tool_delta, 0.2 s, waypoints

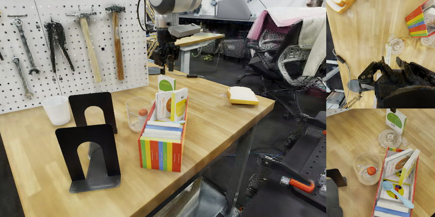R 12 253 776, 0 100 0, -65 0 -76, 48. Camera 382, -1 49 87, 100 1 0

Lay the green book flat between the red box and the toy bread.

R498499532500499500499
